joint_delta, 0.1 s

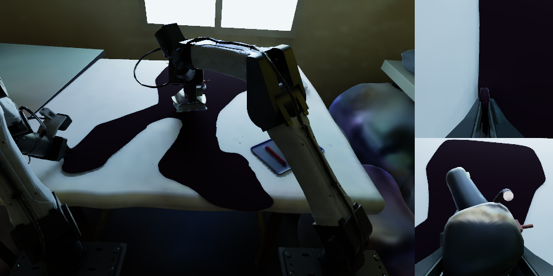R joints 41 139 129 -36 35 26, 532 60 172, 81 -6 -58, -3 -100 7, 48. L joints 39 99 42 -7 30 45, 317 423 22, 61 -14 -78, -22 -98 1, 9. Camera -219 -2 542, 77 0 -64, 2 -100 2

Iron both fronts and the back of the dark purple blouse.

R517437413580532518459 L523563598412544601491
